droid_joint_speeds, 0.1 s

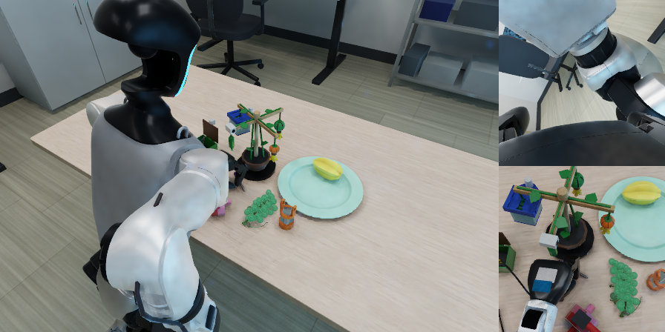R joints 89 -43 0 -35 0 1 0, -146 -148 108, -21 91 -35, 54 -19 -82, 95, tips -40 25 131, -44 135 125, -59 42 53. L joints -14 20 -36 -1 59 23 18, 239 51 9, 12 -45 -88, 89 -35 30, 0, tips 22 82 114, 22 89 116, 54 44 49. Camera -220 -413 694, 55 48 -68, 66 -75 0

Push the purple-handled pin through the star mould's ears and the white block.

[0.00, 0.00, 0.00, 0.00, 0.00, 0.00, 0.00, 0.00, 0.000, 0.000, 0.000, 0.000, 0.000, 0.000, 0.000, 0.000, 0.000, 0.15, -0.06, 0.01, -0.12, 0.07, 0.20, 0.04, 1.00, 0.000, 0.000, 0.000, 0.000, 0.000, 0.000, 0.000, 0.000, 0.000]
